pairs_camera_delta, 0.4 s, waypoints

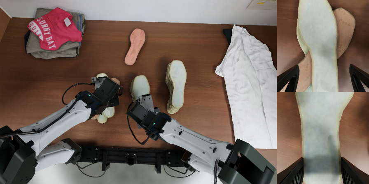R 36 102 753, -8 -9 99, 97 -22 6, 56. L -153 26 768, -7 -10 99, 99 -14 5, 80. Camera 810, 0 -31 -95

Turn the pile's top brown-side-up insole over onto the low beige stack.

R: position x=-1 y=-3 z=-3 rotation rx=+0.4 ry=-0.3 rz=+0.2 grip=+24 | L: position x=-1 y=+5 z=+3 rotation rx=-0.7 ry=-0.2 rz=+0.2 grip=+1
